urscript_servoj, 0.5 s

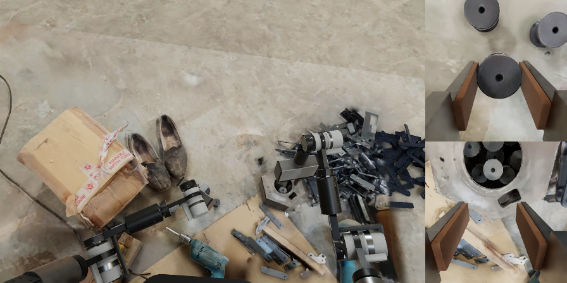R joints 149 -87 -107 -56 17 118 -1, 563 -305 177, -10 -2 -100, 24 -97 0, 37. L joints -117 -108 151 -64 -10 82 -28, 516 37 60, 17 -12 -98, -56 -83 0, 30. Camera 79 -25 1445, 45 2 -89, 7 -100 1
servoj([2.5926, -1.5161, -1.8629, -0.9749, 0.2964, 2.0589, -0.0125]) # right
rq_move(128) # right
servoj([-2.0423, -1.8845, 2.6366, -1.1209, -0.1741, 1.4372, -0.4910]) # left
rq_move(151) # left

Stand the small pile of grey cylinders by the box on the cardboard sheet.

servoj([-2.0304, -1.8980, 2.6403, -1.0290, -0.1608, 1.3555, -0.4826]) # left
rq_move(190) # left
